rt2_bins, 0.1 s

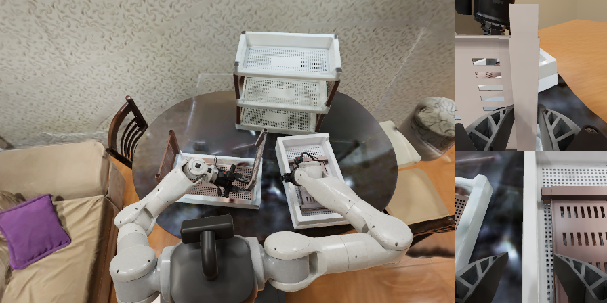R 408 -373 173, 47 -1 -88, -1 -100 1, 49. L 377 -159 191, -25 -88 -42, -92 35 -19, 22. Camera -152 -41 1256, 56 -4 -82, -10 -99 -2

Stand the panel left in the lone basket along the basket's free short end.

0 128 128 128 128 128 128 96 124 120 127 123 138 133 255
